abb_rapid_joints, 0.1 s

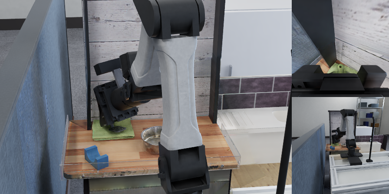R joints 12 103 38 32 -18 -12, 398 128 22, 72 47 -51, 55 -83 1, 39. Camera -683 144 582, 91 -9 -41, -10 -99 0
MoveAbsJ [11.8,103.4,38.4,32.3,-18.2,-11.9], vmax, fine, tool0;
g_MoveTo 39.1;

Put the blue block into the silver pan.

g_MoveTo 56.7;
